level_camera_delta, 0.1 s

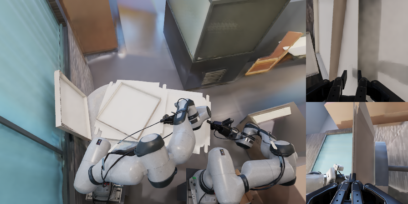R 439 1273 518, -88 -28 38, -28 96 5, 3. L 98 1201 485, -70 70 10, 70 71 -11, 28. Camera 1286, 2 88 47, 100 -2 0

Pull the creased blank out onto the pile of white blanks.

R534499499500498501497 L500500500500500500499
